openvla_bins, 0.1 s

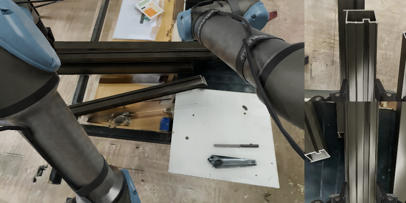R 242 -193 840, 7 46 89, 3 -89 46, 41. L -411 -191 886, 6 46 89, 3 -89 46, 41. Camera 751, -6 -46 -89

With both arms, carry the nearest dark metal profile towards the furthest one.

129 124 132 128 129 130 75 129 122 133 128 128 128 77
